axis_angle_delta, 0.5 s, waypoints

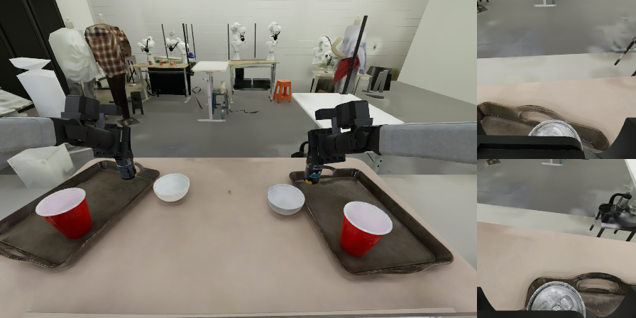R 573 -285 120, 82 16 -55, 19 -98 0, 50. L 605 352 115, 82 -5 -57, -7 -100 -2, 49. Camera 17 -26 475, 85 -1 -53, -1 -100 1

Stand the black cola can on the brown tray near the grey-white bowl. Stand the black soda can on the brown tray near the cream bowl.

right position: 0.0 -0.5 -3.0; rotation: -0.66 0.75 -0.04 1.1; gripper: 4.3
left position: -0.1 1.0 -2.2; rotation: -0.77 -0.58 0.26 1.3; gripper: 4.3
